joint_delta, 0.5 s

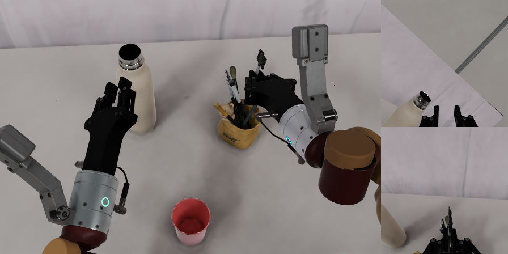R joints 49 33 -57 -94 74 20 -37, 631 -94 192, 89 24 -38, 19 -97 -15, 5. L joints -10 26 23 -109 -67 -7 17, 571 129 267, 97 -22 12, -25 -71 66, 24. Camera 168 60 782, 53 -5 -85, -9 -100 0

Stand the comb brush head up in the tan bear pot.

R456478462556447426535495 L500500500500500500500501
